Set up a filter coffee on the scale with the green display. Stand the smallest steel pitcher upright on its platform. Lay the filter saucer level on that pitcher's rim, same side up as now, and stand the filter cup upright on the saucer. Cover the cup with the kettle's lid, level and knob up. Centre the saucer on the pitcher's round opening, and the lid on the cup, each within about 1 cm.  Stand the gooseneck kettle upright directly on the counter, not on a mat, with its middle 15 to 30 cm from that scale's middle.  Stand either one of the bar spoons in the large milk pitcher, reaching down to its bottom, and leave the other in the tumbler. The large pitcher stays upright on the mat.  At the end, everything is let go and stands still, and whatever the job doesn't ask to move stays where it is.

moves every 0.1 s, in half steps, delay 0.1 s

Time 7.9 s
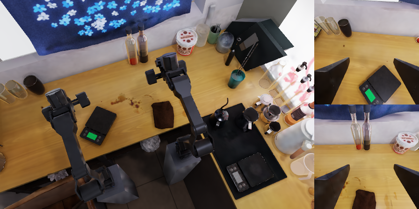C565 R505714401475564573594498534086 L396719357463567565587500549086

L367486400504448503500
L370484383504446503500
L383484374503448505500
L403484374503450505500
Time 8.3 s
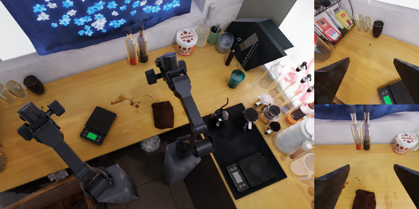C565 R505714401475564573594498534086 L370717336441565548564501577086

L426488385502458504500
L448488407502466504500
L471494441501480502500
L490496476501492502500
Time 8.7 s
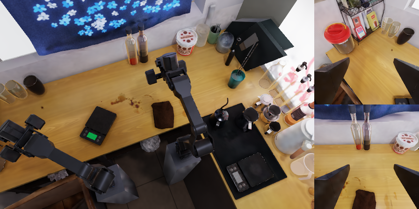C565 R505714401475564573594498534086 L356715315429563531541501591086

L498498496
L500498500
hold
hold
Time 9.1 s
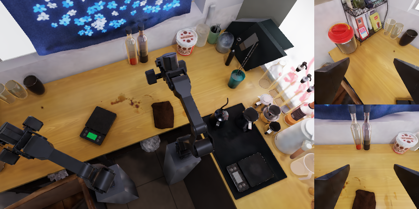C565 R505714401475564573594498534086 L356714314428562530540501592086

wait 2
R507500501500502500500
R530496508500512500500
R563494511498524501500
R596490514498534501500
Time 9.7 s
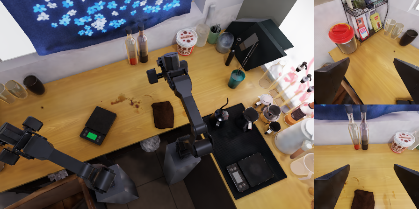C565 R509714402478564574595498530086 L356714314428562530539501592086

R622488510497544499500
R644484499497552499500
R659484485498558501500
R667484468498562501500
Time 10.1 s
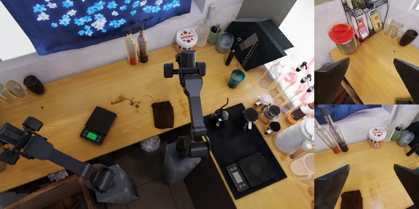C565 R535711403503565576600497499086 L356714314428562530539501592086

R667482450498566501500
R665480431498568501500
R650482414498568501500
R635486403496566502500
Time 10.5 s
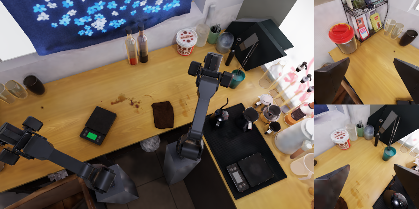C565 R567708392536566566589498455086 L356714314428562530539501592086

R615484398498560501500
R597486397500554500500
R574488404500548500500
R556490417499540503500
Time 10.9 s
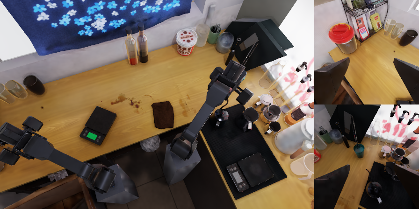C565 R590705372559567546564497423086 L356714314428562530539501592086

R537492438499530503500
R520494464500518500500
R506500488500506500500
R503500496
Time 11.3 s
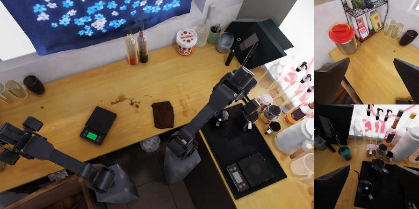C565 R596703361565567534549497413086 L356714314428562530539501592086

hold
hold
hold
hold
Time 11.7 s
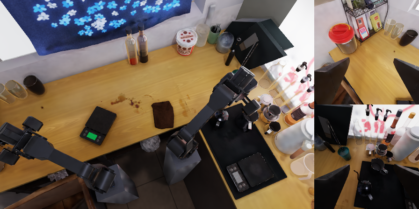C565 R596703361566567534548497412086 L356714314428562530539501592086

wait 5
R512510506499502503500
R543536515495504507500
R584572522489508514500
R616612519485512523500
R631640503484514528500
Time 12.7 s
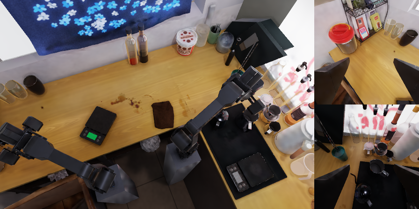C565 R608713364562573528545496411086 L356714314428562530539501592086

R627654487487514528500
R609652472491512527500
R581628465495510522500
R547584473498506514500
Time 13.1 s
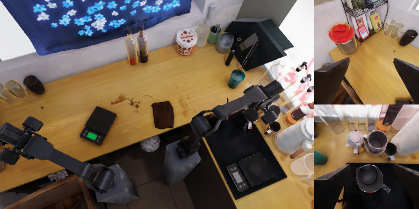C565 R631743360548586517537497407086 L356714314428562530539501592086

R519536489499502507500
R504508498
hold
hold
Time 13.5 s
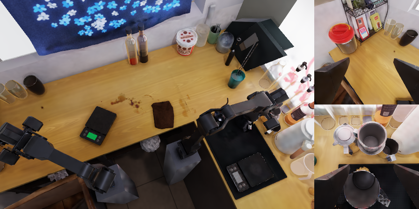C565 R635750358545588515536498407086 L356714314428562530539501592086

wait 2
R508508503499500503500
R526524507495500507500
R545546514494498514500
R553562514492496520500
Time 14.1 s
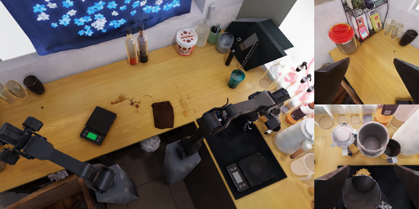C565 R638754359541590514536498407086 L356714314428562530539501592086

R551562513494496519500
R533546508495498513500
R513520505
R504502500
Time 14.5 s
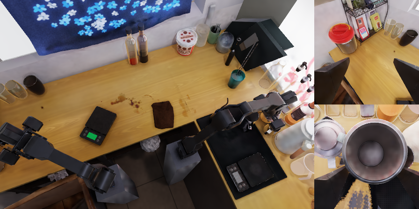C565 R646765361531595511538498408086 L356714314428562530539501592086

hold
hold
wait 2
R508500503
R513504505
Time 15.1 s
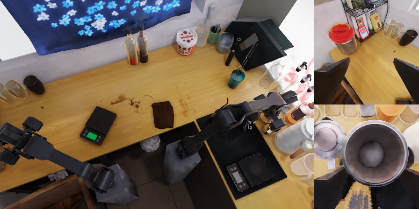C565 R646765361531595511538498408086 L356714314428562530539501592086

R513502505
R511502504
R507500501499500498491
R503500501499500498491
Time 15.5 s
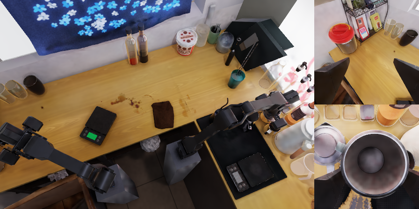C565 R649765362531595511538498408083 L356714314428562530539501592086

R499502498500500500482
R499502498500500500491
R499502498500500500482
R499502498500500500483
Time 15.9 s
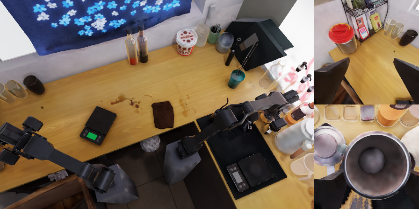C565 R649765362531594511538498408076 L356714314428562530539501592086

R500500500501500502491
R500502500501500502491
R500482500500500500491
R500464500
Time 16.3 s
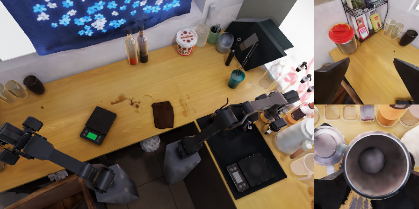C565 R649765362531595511538498408075 L356714314428562530539501592086

R502452499
R502452499
R501472502
R501490502
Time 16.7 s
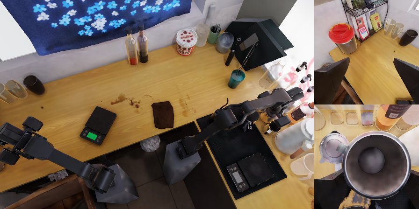C565 R649757362531595511538498408075 L356714314428562530539501592086

hold
hold
hold
R501496502
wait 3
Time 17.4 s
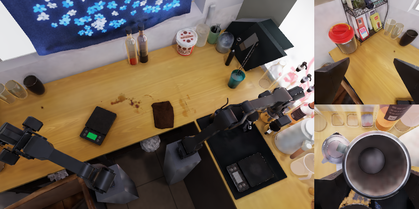C565 R649756362531594511538498408075 L356714314428562530539501592086

hold
R491500513500498500490
R465500546500488500490
R428500586500474500490
R392500617500462500490
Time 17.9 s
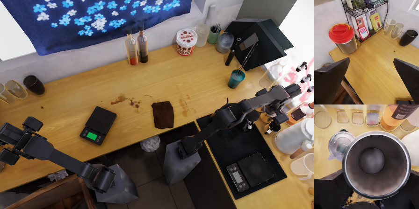C565 R644757367530595512544498410075 L356714314428562530539501592086

R361500630500454500490
R331504629500450500490
R314506612500448500490
R314508588500448500490
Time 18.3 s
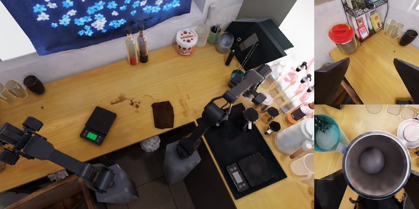C565 R615756392525594522570498429075 L356714314428562530539501592086

R324510563500452500490
R347510541500458500490
R382508522500468500490
R430506507500480500490
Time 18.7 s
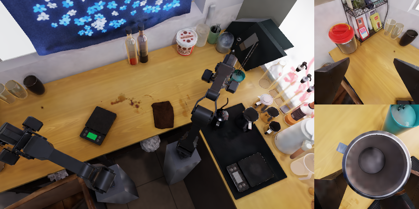C565 R582758404517594528589498455075 L356714314428562530539501592086

R474504501500492500490
R496500500
hold
hold
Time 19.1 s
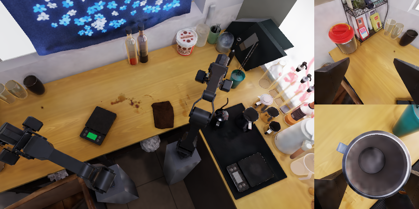C565 R577758405515594529592498460075 L356714314428562530539501592086

hold
R486510503500496500490
R447536506500486500490
R402566503500474500490
R372588489500464500490
R370590474501462502490
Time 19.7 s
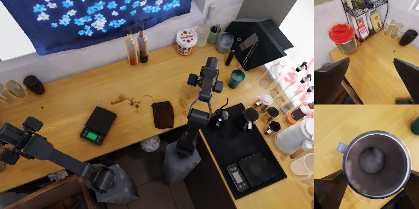C565 R563767405511594531596498472075 L356714314428562530539501592086

R388578466501468502490
R429548472500480500490
R472518489502492499490
R497502499
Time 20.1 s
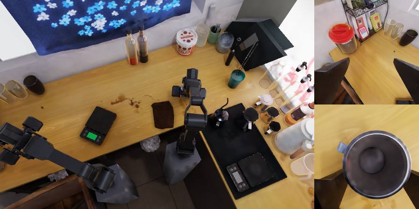C565 R544780400504594532600498491075 L356714314428562530539501592086

hold
hold
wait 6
R499504498
R500508500
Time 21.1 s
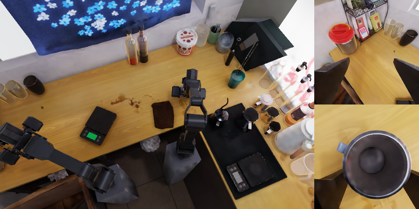C565 R545780399505594533600498491075 L356714314428562530539501592086

R499510498
R499506498
R500508500
R500510500
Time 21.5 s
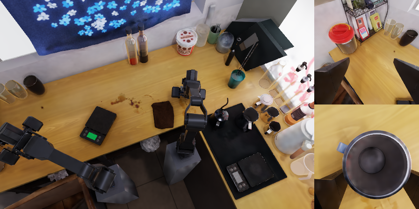C565 R544781399505594534600498491075 L356714314428562530539501592086

R502512499
R502508499
R500506500
R500508500
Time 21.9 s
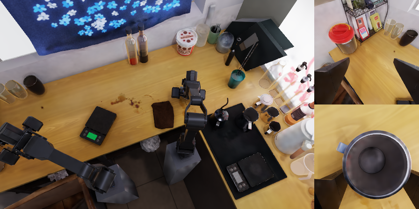C565 R545783399505594534600498491075 L356714314428562530539501592086

R499510498
R500508500
R502508499
R500500500
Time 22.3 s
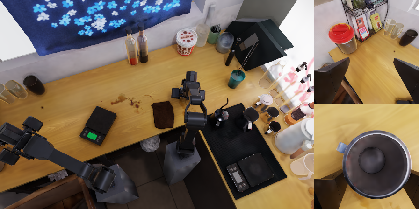C565 R544784399504594534600498491075 L356714314428562530539501592086

R500500500
R500500500
hold
hold
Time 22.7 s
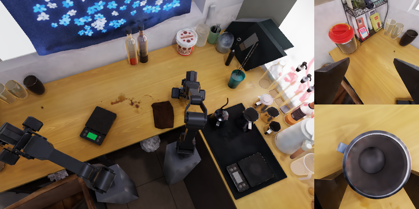C565 R544784400504594534600498491075 L356714314428562530539501592086

R502500499500500500514
R502500499500500500512
R500500500500500500509
hold
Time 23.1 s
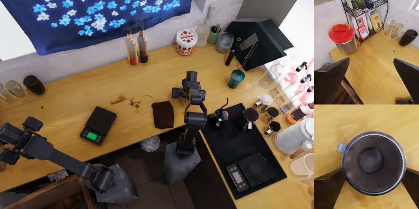C565 R545784400505594534600498491087 L356714314428562530539501592086

hold
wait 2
R500484491
R499470480
R497452466
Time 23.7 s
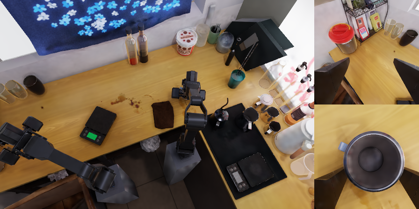C565 R545782398505594534600498491085 L356714314428562530539501592086

R495444453
R494438447
R495438444
R496438446
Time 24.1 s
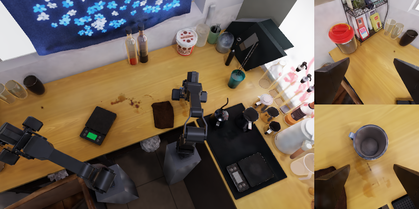C565 R544770389505594534600498491085 L356714314428562530539501592086

R494436447
R496460469
R499488489
hold
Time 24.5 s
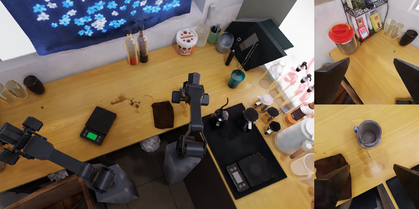C565 R543761381505594534600498491085 L356714314428562530539501592086

hold
hold
R509496505502504499500
R533490513504516498500
R565482524505530497500
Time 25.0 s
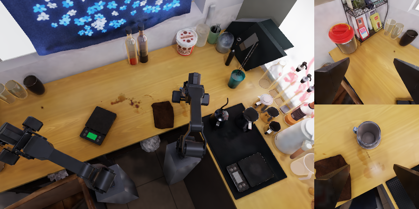C565 R544760382506594534599498489085 L356714314428562530539501592086

R598476528505544497500
R628470527506556495500
R657466517508566494500
R681464501509574491500
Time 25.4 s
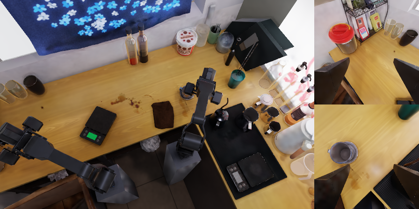C565 R565756387520592534590496458085 L356714314428562530539501592086

R693466477511576490500
R697466453510576488500
R692470429508574489500
R675474413508572489500
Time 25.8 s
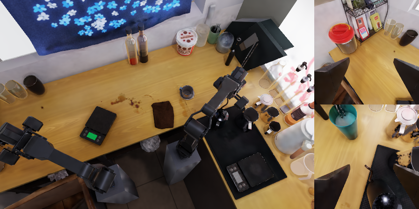C565 R603750381542588523557495418085 L356714314428562530539501592086

R651478404506564490500
R621484410505552491500
R589488426504538494500
R551492453503522496500
